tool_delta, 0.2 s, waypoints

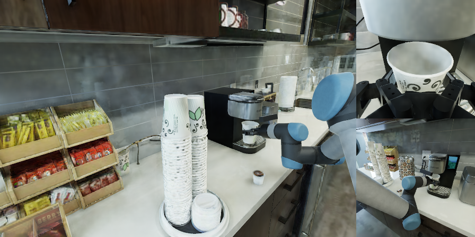R 382 396 930, -35 32 88, 93 0 37, 77. Camera 516, -2 31 95, 100 6 0

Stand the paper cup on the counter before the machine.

R511500496500501500500
